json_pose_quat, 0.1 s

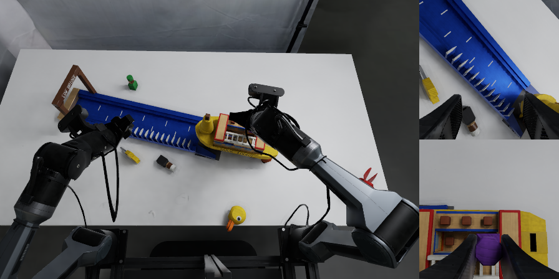R 317 -151 213, 49 -10 -87, -22 -98 -1, 20. L 271 219 241, 62 -18 -77, 40 -77 50, 53. Camera -6 2 851, 38 -2 -92, -1 -100 2
{"right": {"position": [0.317, -0.151, 0.213], "rotation": [0.024, 0.960, -0.107, 0.257], "gripper": 0.020}, "left": {"position": [0.271, 0.219, 0.241], "rotation": [0.188, 0.896, 0.284, 0.285], "gripper": 0.053}}

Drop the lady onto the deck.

{"right": {"position": [0.319, -0.151, 0.199], "rotation": [0.030, 0.961, -0.104, 0.255], "gripper": 0.000}, "left": {"position": [0.271, 0.218, 0.241]}}
